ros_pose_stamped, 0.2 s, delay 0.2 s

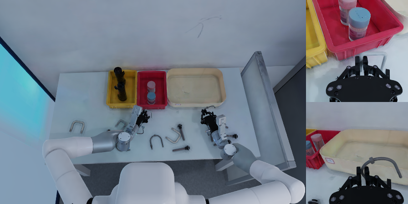R 502 -292 118, 93 36 -13, 35 -93 -4, 7. L 515 43 64, 82 -36 -44, -37 -93 8, 6. Camera 10 -15 1262, 43 1 -90, 1 -100 0
right_pose: {position: {x: 0.5018, y: -0.2920, z: 0.1177}, orientation: {x: -0.741, y: -0.122, z: -0.646, w: 0.133}}
right_gripper: {position: 0.0072}
left_pose: {position: {x: 0.5148, y: 0.0429, z: 0.0640}, orientation: {x: 0.838, y: -0.138, z: 0.511, w: 0.131}}
left_gripper: {position: 0.0063}

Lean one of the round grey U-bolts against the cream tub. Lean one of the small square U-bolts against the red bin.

right_pose: {position: {x: 0.5071, y: -0.3099, z: 0.1121}, orientation: {x: -0.779, y: 0.012, z: -0.607, w: 0.158}}
right_gripper: {position: 0.0000}
left_pose: {position: {x: 0.5057, y: 0.0543, z: 0.0686}, orientation: {x: 0.823, y: -0.087, z: 0.554, w: 0.088}}
left_gripper: {position: 0.0000}
